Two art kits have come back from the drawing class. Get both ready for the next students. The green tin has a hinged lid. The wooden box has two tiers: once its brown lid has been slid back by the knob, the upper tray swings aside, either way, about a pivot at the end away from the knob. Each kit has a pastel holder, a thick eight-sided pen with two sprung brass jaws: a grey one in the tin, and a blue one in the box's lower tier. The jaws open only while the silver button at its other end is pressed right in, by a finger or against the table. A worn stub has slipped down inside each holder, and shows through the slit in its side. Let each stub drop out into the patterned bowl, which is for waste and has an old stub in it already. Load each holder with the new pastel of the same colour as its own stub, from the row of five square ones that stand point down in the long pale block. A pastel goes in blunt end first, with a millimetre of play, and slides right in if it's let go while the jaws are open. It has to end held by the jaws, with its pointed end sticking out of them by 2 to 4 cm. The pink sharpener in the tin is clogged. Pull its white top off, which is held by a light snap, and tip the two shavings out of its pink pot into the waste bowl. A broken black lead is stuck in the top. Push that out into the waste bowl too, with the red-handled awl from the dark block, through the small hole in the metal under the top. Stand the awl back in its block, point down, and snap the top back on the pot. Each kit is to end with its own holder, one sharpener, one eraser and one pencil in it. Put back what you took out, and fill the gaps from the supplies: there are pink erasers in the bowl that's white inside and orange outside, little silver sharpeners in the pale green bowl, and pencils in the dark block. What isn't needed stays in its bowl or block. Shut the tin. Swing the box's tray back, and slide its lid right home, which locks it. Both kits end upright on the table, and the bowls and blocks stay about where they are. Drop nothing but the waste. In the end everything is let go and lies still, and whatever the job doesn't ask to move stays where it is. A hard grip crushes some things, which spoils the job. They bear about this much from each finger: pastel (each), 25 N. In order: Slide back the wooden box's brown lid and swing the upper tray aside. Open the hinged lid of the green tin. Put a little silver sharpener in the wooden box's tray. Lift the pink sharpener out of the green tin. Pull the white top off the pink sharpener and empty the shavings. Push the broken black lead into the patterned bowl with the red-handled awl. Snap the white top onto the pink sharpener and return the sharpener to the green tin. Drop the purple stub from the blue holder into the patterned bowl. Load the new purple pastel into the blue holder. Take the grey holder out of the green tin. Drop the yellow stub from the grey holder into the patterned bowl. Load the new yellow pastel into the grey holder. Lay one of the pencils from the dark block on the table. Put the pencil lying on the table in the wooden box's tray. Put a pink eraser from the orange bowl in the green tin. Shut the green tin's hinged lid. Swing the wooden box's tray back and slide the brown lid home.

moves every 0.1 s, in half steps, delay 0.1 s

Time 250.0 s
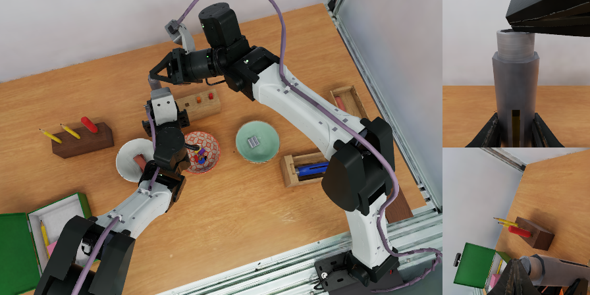C572 R457634334406533501530582548000 L458652336469509595595502531024

R499544497495500496500 L502490501
R499540497494500494500 L502490501
R499536497494500494500 L502490501
R499536497492500493500 L502490501
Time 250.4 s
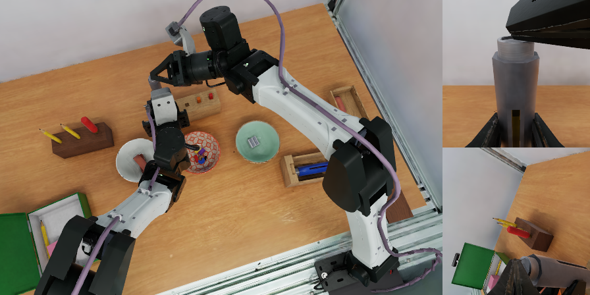C572 R457635334405532501529582549000 L458653336469509595595502531024

R499536496492500493500 L502490501
R499536496492500493500 L502490501
R499536497492500493500 L502490501
R499534496492500493500 L502490501
R499532496492500493500 L502490501
